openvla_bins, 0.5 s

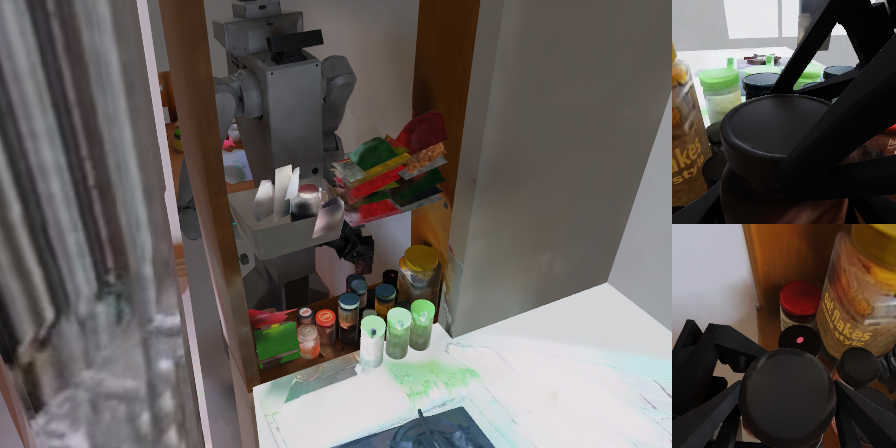R 86 87 1954, 80 33 51, 28 54 -79, 58. L 92 123 1981, 20 58 -79, -98 12 -16, 57. Camera 1374, 0 -83 -56

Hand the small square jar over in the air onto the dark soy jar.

128 127 127 128 128 127 192 128 129 129 129 128 129 116
